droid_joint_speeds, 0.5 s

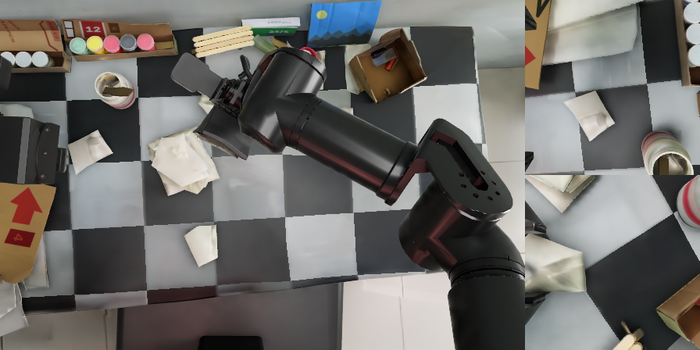R joints -48 -15 78 -68 -52 58 1, 450 -19 17, 16 24 -96, 81 -58 0, 56. L joints -43 56 -58 -88 128 72 61, 375 301 135, 0 0 -100, -18 -98 0, 105. Camera 301 -29 872, 1 -7 -100, -10 -99 7

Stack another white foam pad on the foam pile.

[-0.05, -0.09, -0.10, -0.23, -0.12, 0.19, -0.11, 0.54, 0.00, 0.00, 0.00, 0.00, 0.00, 0.00, 0.00, 0.00]
